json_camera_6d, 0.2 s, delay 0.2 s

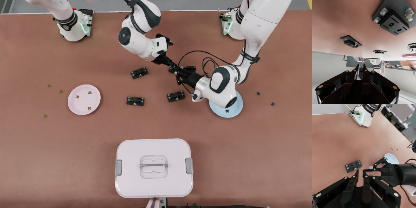R 91 -208 1036, 61 16 77, 62 51 -60, 19. L 112 -185 1048, -61 -51 61, -73 66 -19, 16. Camera 1034, -2 -35 -94
{"right": {"position": [0.091, -0.208, 1.036], "rotation": [0.488, -0.846, -0.215, 0.621, 0.510, -0.595], "gripper": 0.019}, "left": {"position": [0.112, -0.185, 1.048], "rotation": [0.304, 0.559, 0.771, -0.732, 0.655, -0.186], "gripper": 0.016}}

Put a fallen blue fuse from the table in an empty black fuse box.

{"right": {"position": [0.099, -0.204, 1.036], "rotation": [0.484, -0.847, -0.220, 0.618, 0.508, -0.600], "gripper": 0.018}, "left": {"position": [0.112, -0.185, 1.048], "rotation": [0.305, 0.557, 0.772, -0.731, 0.656, -0.185], "gripper": 0.000}}
